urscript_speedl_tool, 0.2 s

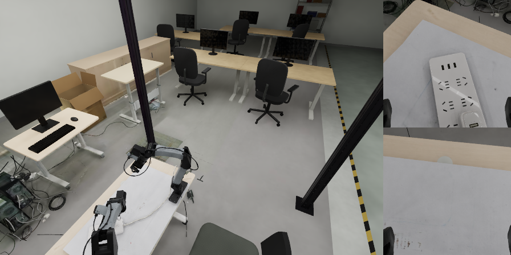R -396 1061 899, -54 82 20, 32 -2 95, 98. L -545 1159 552, -75 65 -8, -8 2 100, 97. Camera 1338, 0 62 78, 100 0 0

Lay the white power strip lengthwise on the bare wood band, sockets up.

speedl(in_tool([-0.008, 0.140, -0.047, -0.07, -0.09, 0.13]), a=5) # right
rq_move(0) # right
speedl(in_tool([-0.117, 0.068, 0.022, 0.19, 0.16, -0.16]), a=5) # left
rq_move(1) # left
